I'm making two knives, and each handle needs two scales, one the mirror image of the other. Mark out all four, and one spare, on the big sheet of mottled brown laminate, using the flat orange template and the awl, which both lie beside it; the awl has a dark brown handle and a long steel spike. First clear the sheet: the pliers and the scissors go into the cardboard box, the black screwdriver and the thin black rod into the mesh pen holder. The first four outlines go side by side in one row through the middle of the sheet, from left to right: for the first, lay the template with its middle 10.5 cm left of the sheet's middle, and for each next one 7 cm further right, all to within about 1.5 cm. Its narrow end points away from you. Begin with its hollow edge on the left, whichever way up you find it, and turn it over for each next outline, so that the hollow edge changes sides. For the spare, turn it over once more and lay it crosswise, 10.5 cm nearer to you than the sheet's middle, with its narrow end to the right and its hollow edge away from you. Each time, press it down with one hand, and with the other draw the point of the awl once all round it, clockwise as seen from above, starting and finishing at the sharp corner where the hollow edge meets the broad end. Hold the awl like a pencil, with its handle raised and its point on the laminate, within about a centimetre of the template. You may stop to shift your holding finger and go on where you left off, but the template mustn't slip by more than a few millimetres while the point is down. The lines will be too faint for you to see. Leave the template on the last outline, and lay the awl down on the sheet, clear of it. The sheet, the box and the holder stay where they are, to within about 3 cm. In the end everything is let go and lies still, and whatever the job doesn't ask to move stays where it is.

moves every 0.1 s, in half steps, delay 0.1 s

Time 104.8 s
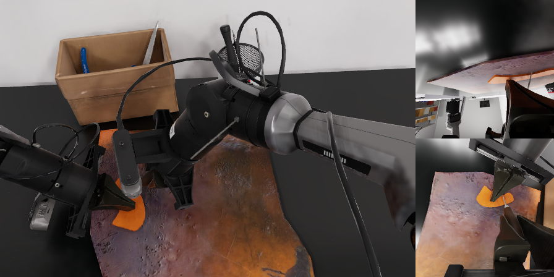C552 R476628330455588516475470592022 L468641324569572502507491599000

R509518509497502494490 L470572482491496519500
R499518508497502494490 L470572480491496519500
R493518507497502494490 L470572482491498519500
R491518505495502493490 L470572482491498519500
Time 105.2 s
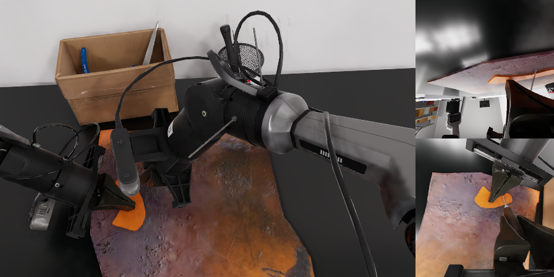C552 R475628332455588517475470592022 L468641324569572502507491599000

R493518507495504493490 L470572482491498519500
R498518512495504493490 L470572482491496519500
R502518516497506494490 L470572482491496519500
R502518514497506492490 L470572482491498519500
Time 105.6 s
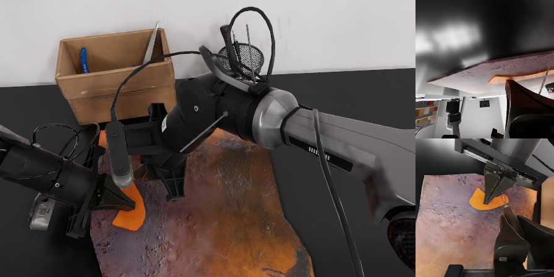C552 R474628334456588517477470593022 L468641324569572502507491599000

R508518517497506492490 L470572482491498519500
R514518518497506494490 L470572482491496519500
R516518518495506493490 L470572482491496519500
R521514521497506494490 L470572482491498519500
